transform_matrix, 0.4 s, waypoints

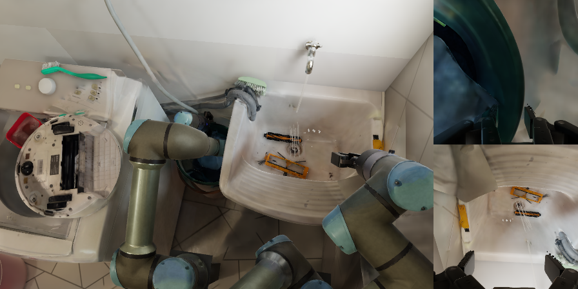R 370 -260 1148, 47 1 -88, -1 100 1, 88. L 707 250 492, 35 -28 -90, 93 2 36, 37. Camera 80 -21 1929, 34 15 -93, 14 -98 -11
right matrix: -0.884 -0.013 0.467 0.370 -0.008 1.000 0.012 -0.260 -0.467 0.007 -0.884 1.148; gripper: 0.088
left matrix: 0.077 0.934 0.348 0.707 0.960 0.024 -0.279 0.250 -0.269 0.356 -0.895 0.492; gripper: 0.037

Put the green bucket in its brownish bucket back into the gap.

left matrix: 0.081 0.931 0.356 0.707 0.958 0.025 -0.285 0.250 -0.274 0.364 -0.890 0.495
